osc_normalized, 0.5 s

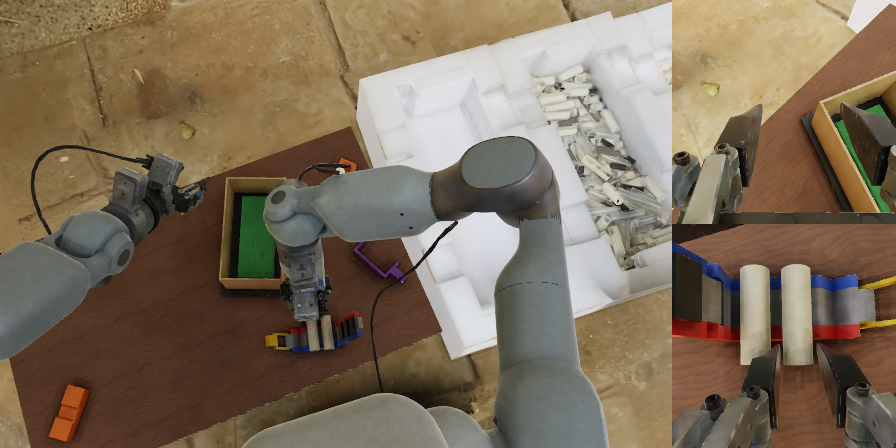R 305 -18 200, -42 7 -91, 16 99 0, 25. L 596 114 352, 54 -46 -71, -65 -76 1, 52. Camera 98 -5 1447, 29 -9 -95, -29 -96 0

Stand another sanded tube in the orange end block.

[0.003, -0.002, 0.004, -0.002, -0.001, -0.001, 1.00, 0.000, 0.000, 0.000, 0.000, 0.000, 0.000, -0.02]
